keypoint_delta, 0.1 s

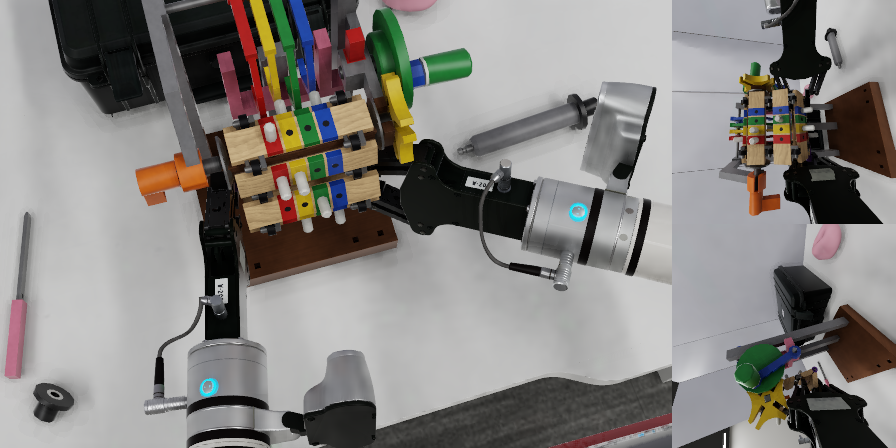R 19 660 278, -94 15 29, 7 96 -27, 21. L -89 675 267, -7 17 98, 5 98 -17, 18. Camera 822, 0 94 34, 100 0 0

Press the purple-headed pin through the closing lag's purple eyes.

R518500497500499503501507500 L499500500498497500498505498
